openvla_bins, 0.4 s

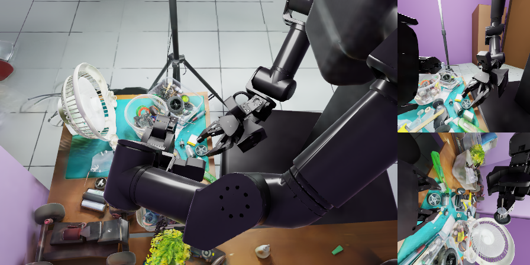R 18 45 988, -82 56 12, -45 -75 48, 48. L -73 -33 853, 25 -61 75, -12 75 65, 1. Camera 889, 0 -53 -85

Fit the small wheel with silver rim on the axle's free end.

123 132 131 128 128 128 118 128 128 128 128 128 128 0
